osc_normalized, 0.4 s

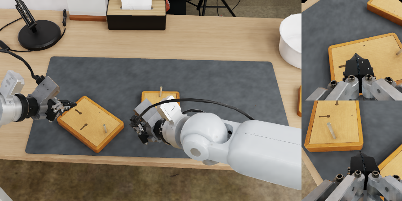R 583 84 65, 49 58 -65, 77 -64 0, 0. L 628 248 96, 54 -54 -65, -72 -70 -2, 0. Camera 78 17 841, 61 2 -79, 3 -100 0

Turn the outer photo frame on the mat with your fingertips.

[0.004, 0.056, -0.021, 0.000, 0.000, 0.000, 1.00, 0.095, 0.177, -0.086, -0.018, -0.002, -0.062, 1.00]
